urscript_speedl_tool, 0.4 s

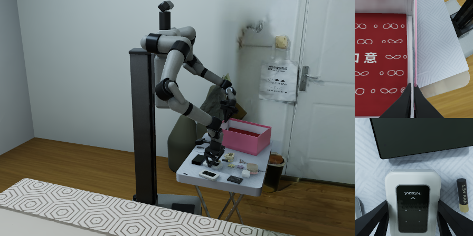R 179 817 1566, -11 99 7, 57 0 82, 54. L 295 737 1970, -33 82 -47, -81 0 58, 3. Base. Camera 837, 0 34 94, 100 0 0

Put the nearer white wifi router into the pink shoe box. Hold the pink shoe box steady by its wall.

speedl(in_tool([0.002, 0.002, -0.078, -0.01, -0.01, -0.01]), a=5) # right
rq_move(131) # right
speedl(in_tool([0.000, 0.000, 0.000, 0.00, 0.00, 0.00]), a=5) # left
rq_move(255) # left
set_base([0.000, 0.000, 0.000])
